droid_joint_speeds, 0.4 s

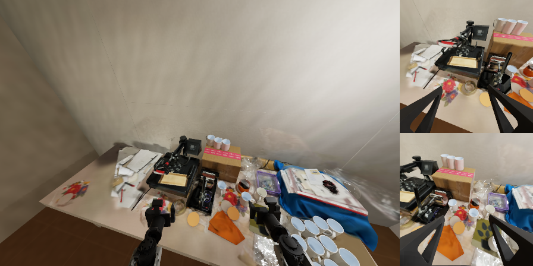R joints 31 -3 -2 126 -3 -27 0, 442 -241 375, 92 0 -38, 0 -100 0, 89. L joints -31 3 3 -125 3 27 -1, 440 258 366, 92 3 -40, 3 -100 -2, 89. Torso joints -42. Base. Head 0 33. Camera 150 59 1011, 84 0 -55, -1 -100 -2

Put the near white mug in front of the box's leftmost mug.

[0.00, 0.00, 0.00, 0.00, 0.00, 0.00, 0.00, 0.01, 0.00, 0.00, 0.00, 0.00, 0.00, 0.00, 0.00, 0.01, 0.000, 0.047, -0.018, 0.043, 0.00, 0.00]
